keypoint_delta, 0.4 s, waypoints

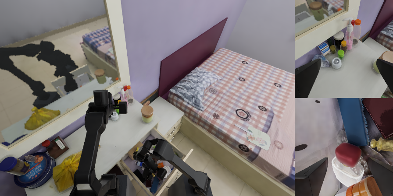R 73 1058 201, 44 84 -31, -66 54 53, 62. L -197 596 450, -3 64 77, 100 0 4, 86. Camera 885, 0 77 64, 100 0 0

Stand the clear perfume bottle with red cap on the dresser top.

R512527495499498499506496492 L500500500500500500500500500
